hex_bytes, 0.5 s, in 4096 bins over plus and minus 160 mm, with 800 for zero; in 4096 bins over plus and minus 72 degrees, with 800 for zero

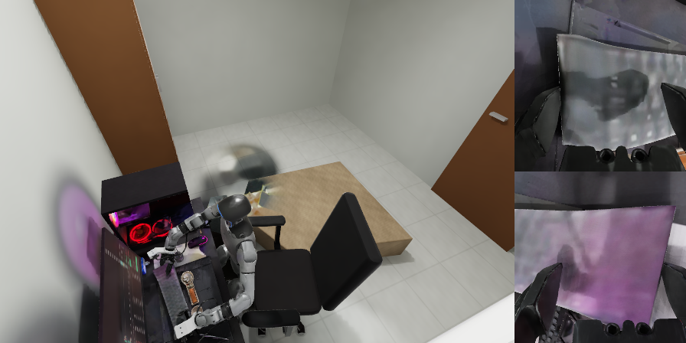R -507 1342 640, -27 76 -60, -61 34 71, 84. L -350 1333 369, -75 66 1, -42 -48 77, 84. Camera 1372, 0 69 73, 100 0 0

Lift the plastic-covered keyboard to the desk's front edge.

98371362B7FC7FC80300099094A67A8057FE7FD000
